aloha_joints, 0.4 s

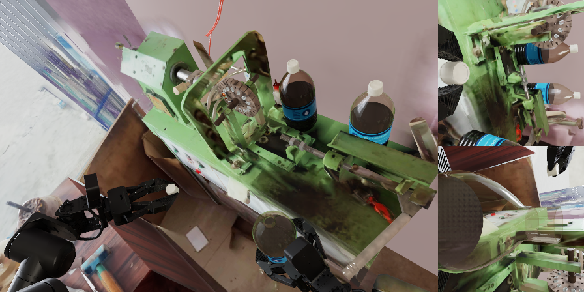R joints 5 -23 28 -130 0 41 38, 353 61 225, 34 83 -44, 92 -39 0, 86. L joints 47 23 44 -139 28 28 -48, 327 327 293, 74 -51 -43, -57 -82 0, 29. Camera 210 -136 961, 34 49 -80, 49 -82 -30
[0.825, 0.401, 0.773, -2.421, 0.486, 0.481, -0.834, 0.31, 0.083, -0.399, 0.481, -2.276, -0.006, 0.719, 0.658, 0.91]

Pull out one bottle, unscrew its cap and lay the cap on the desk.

[0.831, 0.293, 0.848, -2.172, 0.446, 0.333, -0.840, 0.00, -0.081, -0.401, 0.620, -2.077, -0.007, 0.568, 0.821, 0.48]
